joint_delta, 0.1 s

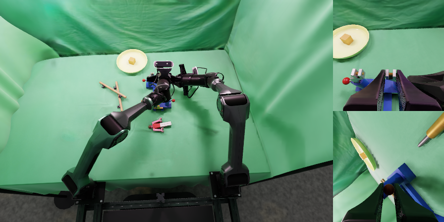R joints 2 133 -90 83 50 0, 517 -99 62, 38 78 -50, -64 -17 -75, 16. L joints -46 137 -116 62 46 -82, 514 -47 117, 82 2 -56, 0 -100 -4, 19. Camera -89 -36 883, 45 -2 -89, -3 -100 1

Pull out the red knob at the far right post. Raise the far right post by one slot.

R488496505494509494489 L499500500500501500487
